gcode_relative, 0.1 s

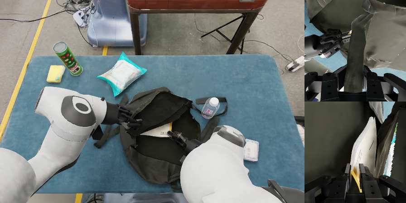R 391 -94 58, 58 63 -51, 35 37 86, 11. L 419 45 208, 3 -72 -70, 79 44 -42, 13. Camera 207 -12 867, 40 0 -92, -3 -100 -1

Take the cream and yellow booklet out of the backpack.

T1 G91 G1 X0.0 Y0.0 Z0.0 A0.1 B0.2 C0.0 S0.0
T2 G91 G1 X-1.0 Y-0.5 Z0.0 A0.0 B0.0 C0.0 S0.3
